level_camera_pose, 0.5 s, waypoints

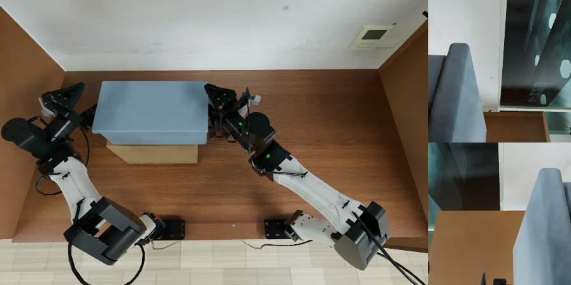R -10 525 345, -64 0 77, 0 100 -1, 94. L -353 524 349, 49 -1 87, -2 -100 0, 94. Camera 902, 0 93 37, 100 0 0
R497631336436500577500600499094 L412631337549499587498400500094

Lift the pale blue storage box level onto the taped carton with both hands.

R498639337437507578504600494094 L412639336550501587491401507094
